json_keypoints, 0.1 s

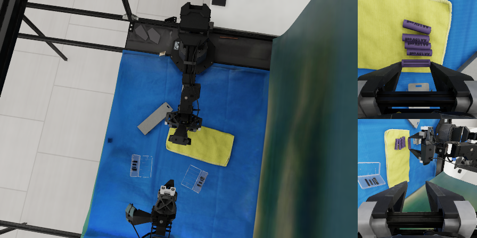R 0 -144 298, 0 77 -64, -1 64 77, 31. L 9 103 51, -1 -19 -98, -100 2 1, 48. Camera 25 -94 1302, -3 18 -98, 99 16 0
{"right": {"points": [0.3, -236.2, 374.8, 0.4, -160.2, 278.5, -0.2, -127.8, 317.4]}, "left": {"points": [10.3, 126.1, 169.3, -25.3, 104.3, 51.7, 43.0, 102.6, 51.2]}}

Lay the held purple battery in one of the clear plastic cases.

{"right": {"points": [1.0, -226.2, 367.0, 0.7, -150.1, 271.0, 0.0, -118.2, 309.2]}, "left": {"points": [7.4, 119.1, 222.0, -25.1, 76.0, 110.5, 36.6, 75.0, 109.9]}}
